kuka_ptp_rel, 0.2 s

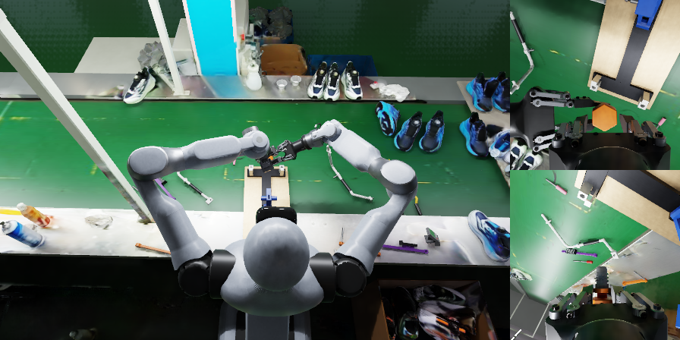R joints -139 -54 92 70 -113 -26 59, 544 -2 277, -13 84 -52, -87 -35 -35, 26. L joints 118 60 -95 -103 -5 3 57, 533 2 303, 43 -18 -88, -26 91 -31, 48. Camera -192 33 1330, 54 2 -84, 3 -100 -1

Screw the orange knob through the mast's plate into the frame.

R: GRIP(0.0)
L: PTP_REL {A1 0.12, A2 0.03, A3 0.07, A4 0.03, A5 0.09, A6 0.02, A7 -0.09}
L: GRIP(46.7)
